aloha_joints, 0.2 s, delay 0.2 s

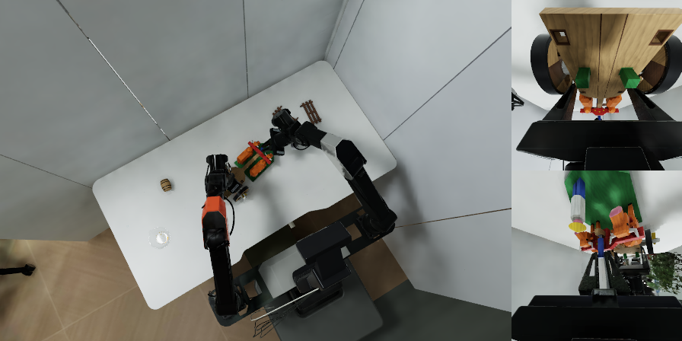R joints 20 135 -102 25 28 137, 459 -66 107, 21 62 -76, -94 34 1, 9. L joints -23 134 -102 39 -14 -133, 413 97 69, 10 -33 -94, 95 30 0, 80. Camera 119 148 1462, 20 -10 -98, -46 -89 0
[-0.408, 2.347, -1.777, 0.682, -0.239, -2.313, 0.84, 0.357, 2.349, -1.779, 0.433, 0.494, 2.392, 0.09]

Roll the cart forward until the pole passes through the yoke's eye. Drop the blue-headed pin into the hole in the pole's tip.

[-0.408, 2.347, -1.777, 0.682, -0.239, -2.313, 0.41, 0.361, 2.355, -1.785, 0.442, 0.485, 2.391, 0.00]
